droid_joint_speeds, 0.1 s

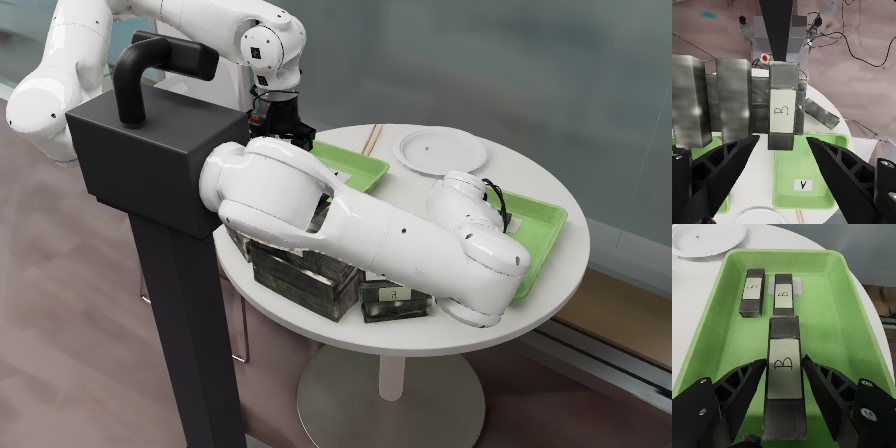R joints -49 -24 27 -95 96 32 -33, 515 -326 61, 58 0 -82, -1 -100 0, 41. L joints -32 -64 23 -111 -20 -14 -72, 322 25 259, 0 0 -100, 1 100 0, 57. Camera -537 -608 922, 69 41 -60, 50 -86 -1

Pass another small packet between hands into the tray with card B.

[-0.03, -0.24, -0.09, 0.39, -0.24, -0.12, 0.22, 0.64, 0.12, -0.03, 0.10, -0.40, 0.24, 0.33, 0.24, 0.23]
